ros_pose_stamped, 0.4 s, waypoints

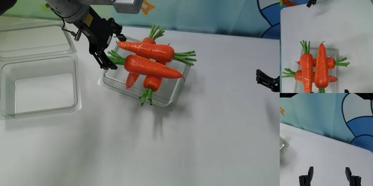R 465 -313 144, 77 24 -59, 27 -96 -4, 70. L 478 68 208, -10 -47 -88, -96 27 -3, 68. Camera 107 10 836, 39 1 -92, 1 -100 0
right_pose: {position: {x: 0.4655, y: -0.3133, z: 0.1442}, orientation: {x: -0.885, y: -0.113, z: -0.444, w: 0.081}}
right_gripper: {position: 0.0704}
left_pose: {position: {x: 0.4781, y: 0.0683, z: 0.2085}, orientation: {x: 0.581, y: -0.775, z: 0.162, w: 0.188}}
left_gripper: {position: 0.0682}

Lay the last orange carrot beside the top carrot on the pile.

left_pose: {position: {x: 0.4800, y: 0.0726, z: 0.2152}, orientation: {x: 0.582, y: -0.775, z: 0.166, w: 0.184}}
left_gripper: {position: 0.0704}
